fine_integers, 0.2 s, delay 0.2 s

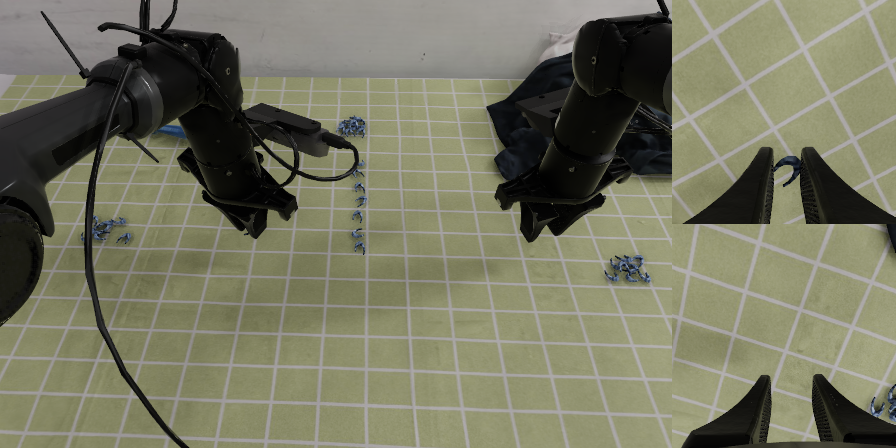R 437 -212 62, 7 3 -100, 29 -96 -1, 26. L 449 117 59, 11 -8 -99, -55 -83 1, 14. Camera 11 18 525, 68 0 -73, 0 -100 -1
43672,-21155,6233,-30866,-4501,-1227,2630,44898,11730,5886,29546,-8937,2064,1363

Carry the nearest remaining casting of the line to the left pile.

44380,-13727,5783,-30625,-5577,-1999,2691,45882,18485,5600,29983,-7882,1857,0
